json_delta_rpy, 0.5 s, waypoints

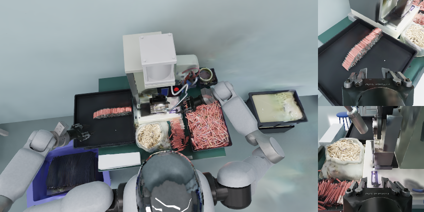R 447 -120 103, -1 79 -61, 100 2 1, 36. L 370 346 166, 39 -47 -79, -76 -64 0, 39. Camera -6 12 1288, 38 -3 -92, -11 -99 -2

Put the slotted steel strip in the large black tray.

{"right": {"position": {"x": 3.4, "y": 4.3, "z": -9.8}, "rotation": {"roll": -0.2, "pitch": 0.0, "yaw": 0.1}}, "left": {"position": {"x": 0.8, "y": 7.3, "z": 0.9}, "rotation": {"roll": -0.1, "pitch": -0.3, "yaw": 0.2}, "grip": 0.40}}
